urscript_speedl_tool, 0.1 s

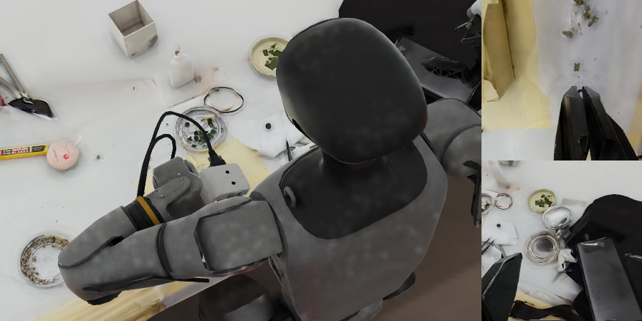R 294 876 619, -62 59 52, 67 6 74, 82. L -65 1044 413, 11 99 3, 45 -2 -89, 3. Camera 1068, 0 89 45, 100 0 0

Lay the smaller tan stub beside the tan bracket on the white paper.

speedl(in_tool([0.000, 0.000, 0.000, 0.00, 0.00, 0.00]), a=5) # right
rq_move(0) # right
speedl(in_tool([0.013, 0.006, 0.017, -0.03, -0.01, 0.07]), a=5) # left
rq_move(255) # left
